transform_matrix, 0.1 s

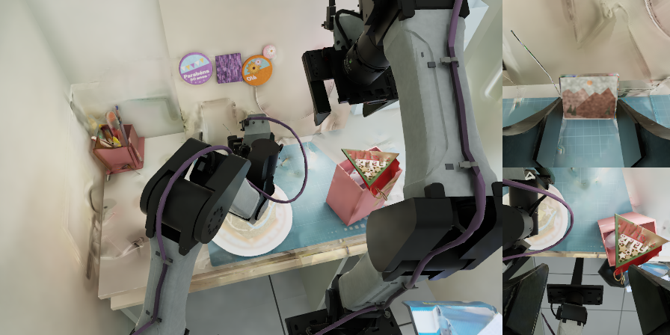R 277 -215 301, 47 2 -88, 2 -100 -1, 87. L 449 -78 51, 98 -4 -18, -5 -100 -5, 57. Camera -114 32 702, 60 -13 -79, -22 -98 -1
right matrix: 0.883 0.019 0.469 0.277 0.010 -1.000 0.022 -0.215 0.470 -0.015 -0.883 0.301; gripper: 0.087
left matrix: 0.182 -0.054 0.982 0.449 -0.058 -0.997 -0.044 -0.078 0.982 -0.049 -0.184 0.051; gripper: 0.057

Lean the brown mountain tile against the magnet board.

left matrix: 0.000 -0.022 1.000 0.470 0.005 -1.000 -0.022 -0.098 1.000 0.005 0.000 0.067; gripper: 0.016
